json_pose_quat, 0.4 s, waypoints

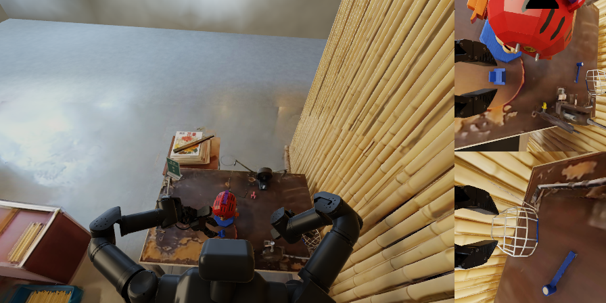R 376 -449 119, 11 -70 -70, 95 28 -13, 51. L 360 57 78, 6 -59 -81, -99 -10 1, 44. Camera -99 -3 1261, 66 1 -75, 5 -100 2
{"right": {"position": [0.376, -0.449, 0.119], "rotation": [0.271, 0.534, 0.752, -0.276], "gripper": 0.051}, "left": {"position": [0.360, 0.057, 0.078], "rotation": [0.210, 0.706, -0.636, 0.229], "gripper": 0.044}}

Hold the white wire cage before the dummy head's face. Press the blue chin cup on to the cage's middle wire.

{"right": {"position": [0.377, -0.453, 0.116], "rotation": [0.288, 0.526, 0.755, -0.264]}, "left": {"position": [0.361, 0.052, 0.071], "gripper": 0.045}}
